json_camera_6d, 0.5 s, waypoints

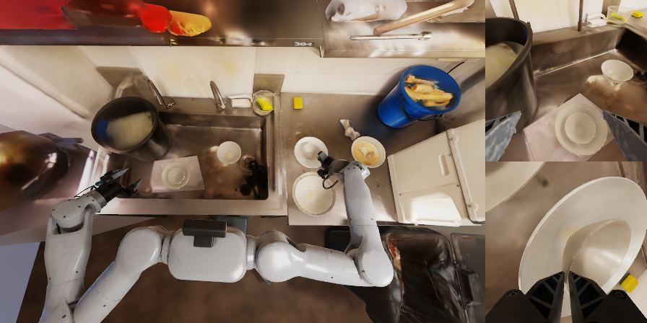R 388 -17 962, -15 -30 94, -65 -69 -32, 2. L -478 61 829, 38 -51 77, 89 44 -14, 83. Camera 1140, 0 -30 -95
{"right": {"position": [0.388, -0.017, 0.962], "rotation": [-0.742, 0.665, 0.088, -0.653, -0.686, -0.321], "gripper": 0.002}, "left": {"position": [-0.478, 0.061, 0.829], "rotation": [0.271, -0.737, -0.619, 0.886, 0.442, -0.139], "gripper": 0.083}}

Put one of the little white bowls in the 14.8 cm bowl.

{"right": {"position": [0.386, -0.054, 0.857], "rotation": [-0.743, 0.662, 0.098, -0.651, -0.681, -0.336], "gripper": 0.000}, "left": {"position": [-0.478, 0.061, 0.829], "rotation": [0.271, -0.737, -0.619, 0.886, 0.442, -0.138], "gripper": 0.083}}
